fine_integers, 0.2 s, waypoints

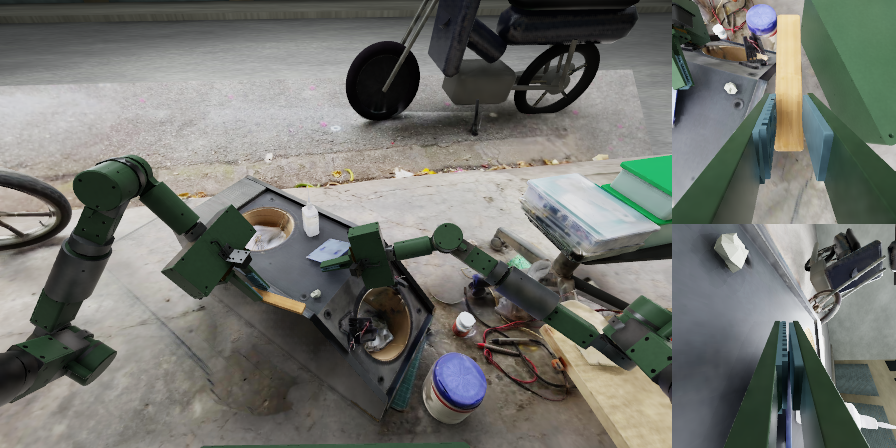R 591 16 366, 3 94 -33, 29 31 91, 3. L 459 143 461, -19 -55 -82, -94 33 0, 19. Base. Camera 140 -3 933, 73 -1 -69, -1 -100 0
59113,1606,36627,-3854,-24232,-17246,273,45881,14328,46124,15022,-21210,4845,1903,0,0,0

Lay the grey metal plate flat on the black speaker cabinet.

59056,1571,36395,-3849,-24241,-17227,0,45871,14306,46132,15020,-21205,4848,711,0,0,1
